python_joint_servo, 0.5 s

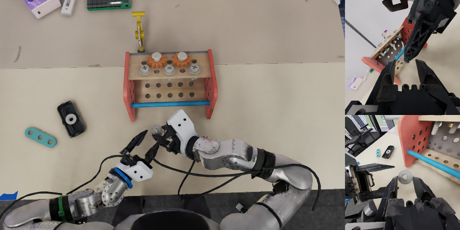R joints -53 -60 50 -36 100 32 -27, 253 17 117, 42 73 -54, 72 -63 -30, 32. L joints -19 69 -59 -52 -15 18 35, 234 41 121, 80 -58 -14, -55 -62 -56, 43. Camera 103 -6 847, 26 -1 -97, -2 -100 1
right.servo_j([-0.918, -1.048, 0.877, -0.626, 1.749, 0.560, -0.473])
right.gripper.move(0.032)
left.servo_j([-0.329, 1.196, -1.030, -0.906, -0.260, 0.318, 0.616])
left.gripper.move(0.043)

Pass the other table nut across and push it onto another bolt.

right.servo_j([-0.915, -1.036, 0.868, -0.631, 1.741, 0.557, -0.500])
right.gripper.move(0.000)
left.servo_j([-0.324, 1.204, -1.034, -0.910, -0.256, 0.317, 0.620])
left.gripper.move(0.044)
